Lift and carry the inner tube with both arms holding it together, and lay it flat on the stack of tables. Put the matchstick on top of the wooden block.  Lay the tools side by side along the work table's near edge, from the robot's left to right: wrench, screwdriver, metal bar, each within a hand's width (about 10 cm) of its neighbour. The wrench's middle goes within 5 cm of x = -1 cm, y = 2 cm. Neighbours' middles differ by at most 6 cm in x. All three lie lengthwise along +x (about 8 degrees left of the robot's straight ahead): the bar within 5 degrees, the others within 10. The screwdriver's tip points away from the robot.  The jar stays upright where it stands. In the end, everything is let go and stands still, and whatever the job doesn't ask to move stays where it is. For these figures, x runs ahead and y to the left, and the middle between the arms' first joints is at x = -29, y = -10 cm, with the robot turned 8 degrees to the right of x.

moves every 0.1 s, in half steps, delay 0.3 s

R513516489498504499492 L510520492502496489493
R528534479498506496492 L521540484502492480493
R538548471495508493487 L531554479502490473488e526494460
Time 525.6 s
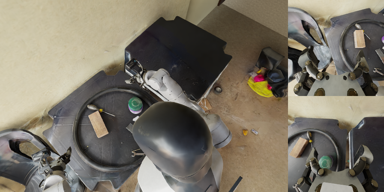C563 R482738405435558549562503579121e576751346 L393733287462557572588499548121e455744191

R541552469494510494490e560504489 L533558475501490470491e525486450
R541552469494508494486e568500491 L531562472498490471487
R545554471496506491490 L531560474501490470491
R542552467497508494486 L533558475504490470487e534494466
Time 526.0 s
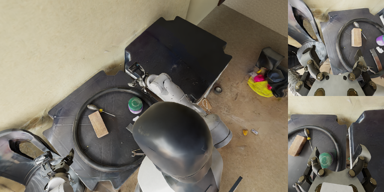C563 R487745401439561550566504575110e581754343 L397741284466561572584485552110e459744187

R542552467497510494490 L531560474504488470491e530488460
R542554467495508493486e557494485 L532564470498488471487
R542552467494508494490e561488491 L532560473501488470491
R544552468495508493485 L531558474502488469487
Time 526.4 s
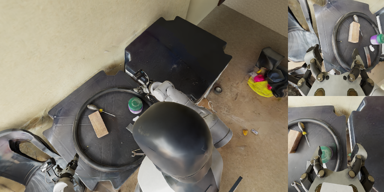C563 R495755395444565552570503571095e592754339 L404752279475566571575467558094e466744181

R542554467495508493490 L531560474502488469491e529490475
R540554468495508493486 L532560477501490470487e526486471
R540554468495508493490e543490481 L531562474500490472491
R524534479496504495493e531488495 L520538486501494482495
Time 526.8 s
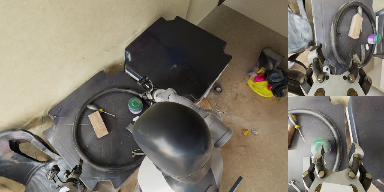C563 R503765389450569553575503566079e602754335 L410764274483570570561452563079e473744178

R517532487498502496492 L516534496502494485494
R513534489498504499493 L517534503500494484494e504496493
R514538487498506496495 L520536502500494484500e502494492
R511530490498504496500 L515528502500496488500
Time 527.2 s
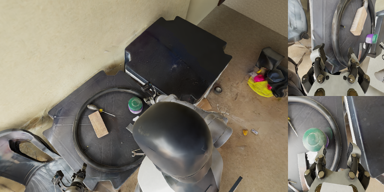C563 R509773384455572553578502563068e608753331 L415774270490571569549443566067e477743175

R506524494 L511522504501496491500
R505522496498502499500 L509518508502498492500
R502520497 L507514508501498494500
R499516497498502499500 L505510507
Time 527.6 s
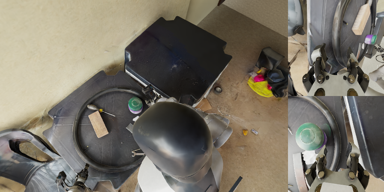C563 R511779382458573554580501560063e610753328 L418779271494572569541438567063e478743174

R501514498 L505510507500498496500
R501512498 L504510505e494498499
R501514498498502499500 L505510507500500496500e494498499
R501512498e492510486 L505510503
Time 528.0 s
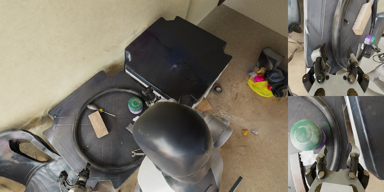C563 R512782382459574554580501559063e610754327 L419782272496572570538437567063e478744175

R501506498e494508487 L503504502
hold
hold
hold
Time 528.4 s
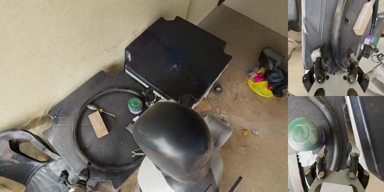C563 R512784382460574554581501559063e610754326 L419784273497572570536436568063e478744175

hold
R500504500 L502504504
R501510503 L503508506
R501512503 L503510506
R502510501 L501506505
R503510499 L501506505501498498500
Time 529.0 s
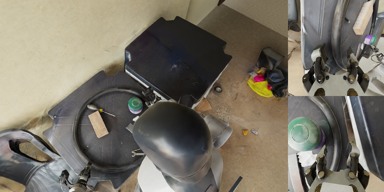C563 R512785382460574554581501559063e610755325 L420784273498572570536436567063e478744175

R503512499 L501508505
R503514499 L501512505
R500510500 L500508504
R500510500 L501506505
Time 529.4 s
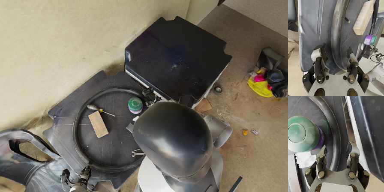C563 R512787382460574554581501559063e610755324 L421785275498571570536435567063e478745176

R500510500e496506486 L501508505
R503514499e496506486 L503510506
R502510501 L501508505
R500510500 L501508505
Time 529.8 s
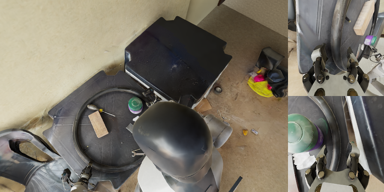C563 R512789382460574554581501559063e610755323 L421787276498571570535435567063e478745177

R500508500 L501508505
R499510497 L503510506
R499508497 L500506504
R499508497 L500508504
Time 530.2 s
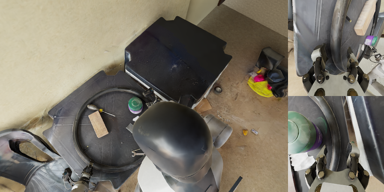C563 R513790383460574554581501559063e610756321 L422788277498571570535435567063e478746177

R498510499 L501508505
R499510497 L504508505
R499508497 L501508505
R499508497 L501508505
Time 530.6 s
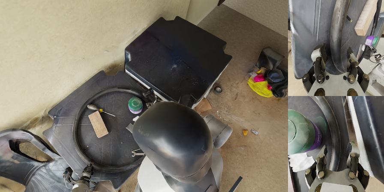C563 R513792383460574554581501558063e610756321 L422790278498571570535435567063e478746178

R499508497 L501508505
R499508497 L501506505
R499508497 L500506504
R499508497 L501506503
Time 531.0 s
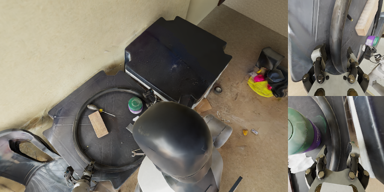C563 R513793383460574554581501558063e610756320 L423791279498571570535435567063e479747179

R499508497 L501506503
R498506499 L502506504
R498506499 L500506504
R498506499 L500506504
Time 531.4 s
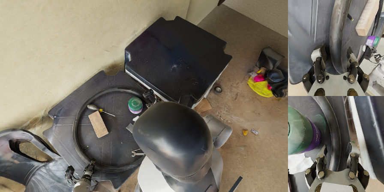C563 R513794383460574554581501558063e610756320 L423792280498571570535435567063e479747179

R499506497 L501508503
R499506497 L502510504
R500500500 L500500500
R500500500 L500500500
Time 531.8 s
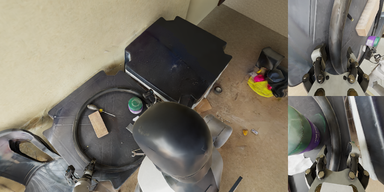C563 R513795383460574554581501558063e610756319 L423793280498571570535435567062e479747179

hold
hold
R500500500500500500473 L498504499502500501474
R500502500500500500473 L498506499502500501474
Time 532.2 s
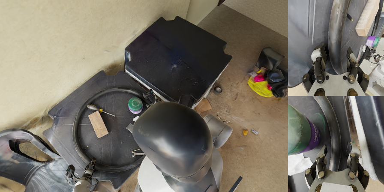C563 R513796383460574554581501559063e610756319 L423793281498571570535435567062e479748180

R500502500500500500460 L499506497500500500460
R500504500500500500460 L500504500500500500461
R498504496500500500469 L502500504502500501466
R499504497500500500469 L502500504502500501467
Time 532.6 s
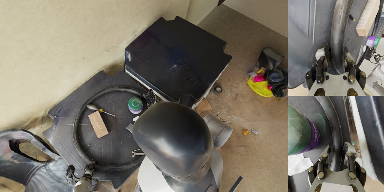C563 R513796383460574554581501558036e610756319 L423793281497571570535435567037e479748180

R499504497500500500469 L502500504500500500467
R499504497 L502500504
R500504496 L503500502
R500504496
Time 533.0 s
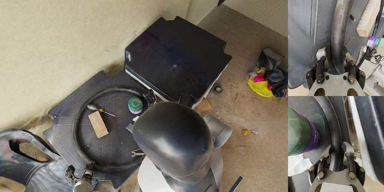C563 R513796383460574555581501558032e610756319 L423794280497571570535435567034e479748180

R500504496
R500504496
R500504496
R500504496
R498478496 L501474503
R497452498 L500448504
R491414504 L498412508
R488390509 L494392510
R497384521 L500388528505504503490
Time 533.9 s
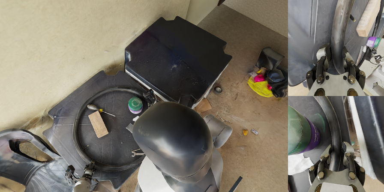C563 R513794383461575554582501558032e610756320 L423791280497572569535436568034e478747180

R509392533502500504490 L505396542503506502490
R525432545503504502490 L517432558503508502490
R537464552503506502490 L523466571503508502490
R545486550502506501490e537470519 L529488570502508501490e455500534
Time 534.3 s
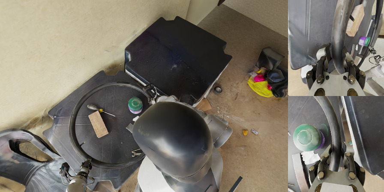C563 R514775385461575553582501558032e608754328 L422773283497572569535436568034e472746180

R545490550500506500490e541466521 L528490572502508501490e456498537
R547494551501506498490 L532492572501510498490
R545494550503506499490 L530492571500510500490
R546496548500508500490 L529492573502508501490
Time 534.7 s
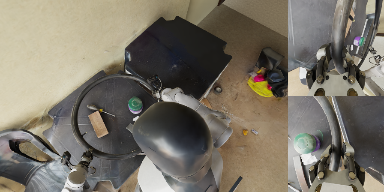C563 R521768394462574555584502555032e612750333 L426766296499571570538435566034e462746187

R547494551500508500490e531472511 L531492574503508499490
R545492550502506501490e531468514 L531492574501508498490
R546494548503506499490 L532492572501508498490
R546496548501506498490 L531490574502508501490
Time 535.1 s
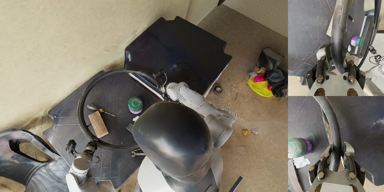C563 R529768404465574557586501551031e616747333 L431765310502571570541435564033e456747197

R543494549500506500490 L530490571502508501490
R543492549500506500490 L529490573503508499490
R543494549500506500490e516480509 L529492573503508499490
R542494548502506501490e516478512 L530492571500508500490
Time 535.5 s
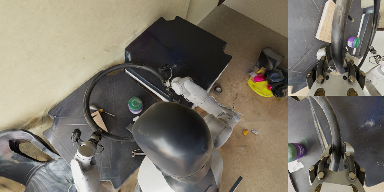C563 R539767413468574559588501547031e620743335 L436765323506571570543435563033e452748209

R543492549503506499490 L532492572500508500490e506502573
R543492549501506498490 L531492574502508501490e512500574
R542492548501506498490 L532492572503508499490
R542490548502506501490 L532490572503508499490
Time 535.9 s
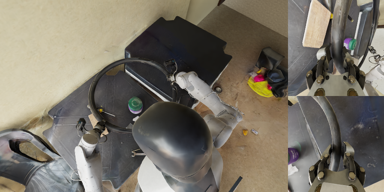C563 R547767423470574560590501544031e623740336 L441764337509571569546435561033e451748222

R541490549502506501490 L532490572503508499490
R542492548502506501490 L533490570500508500490
R542492548502506501490 L536490570500508500490
R543490549502506501490 L536492570502508501490e523486567
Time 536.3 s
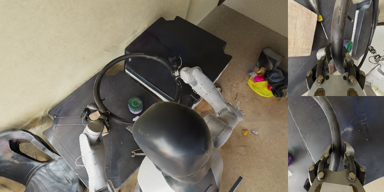C563 R556767432473575561592501540031e623739337 L446763351512571569549435558033e452747236

R543490549502506501490 L536494570503506499490e529486566
R546492548502506501490 L541494568501506498490
R547492546502506501490 L542494566501506498490
R547492546 L543494565500508500490
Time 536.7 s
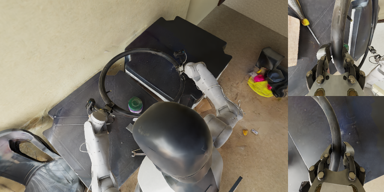C563 R565766441475575562593501536031e623737340 L451763365514571569551435556033e455744249

R550492545502504501490 L547496562500506500490
R553494545502506501490 L552496562502506501490
R554494543502506501490 L551498560503506499490
R556496542 L557500554501506498490
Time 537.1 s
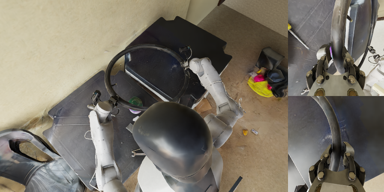C563 R574767450477575563594501533031e623735342 L459763377517571568553435555033e460739260

R560498540502504501490 L563502551
R561500538 L564502549500506500490
R564502533 L570506539
R566504529 L574508532
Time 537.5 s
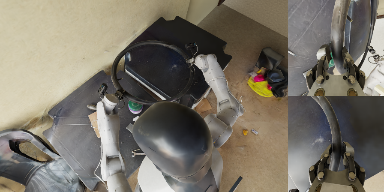C563 R586768458479575563595501531031e623733345 L468764389518571568554435553033e466734269

R567506528 L574510527
R567508525 L576512524
R567508525 L577512522e528486516
R566510522 L577514519e525484517
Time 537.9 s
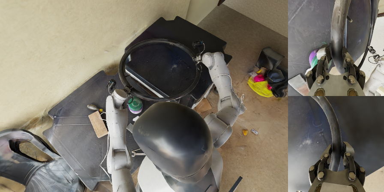C563 R599770464480574564595501530031e623730347 L480766396519571567555435553033e473730276

R556516519 L567520516
R544520516 L555524513
R534520513 L545524510
R527518509 L538518506
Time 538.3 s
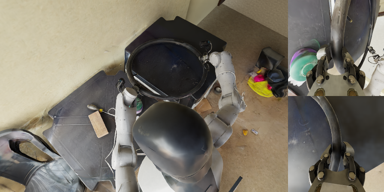C563 R612774468479574564595501530031e623726349 L493769400519571568555435553033e478727279

R518512506 L527510504
R512512503 L521510503
R509512501 L519510504
R509514501 L517510503
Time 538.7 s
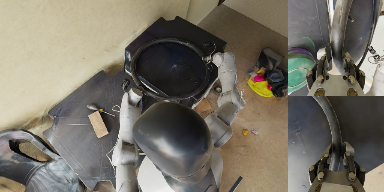C563 R619778470479574564596501529031e622725352 L500774402519571567555435553033e480724281

R506514501 L515508502
R504512500 L515506502
R505512499 L515506502
R505514499 L515504502
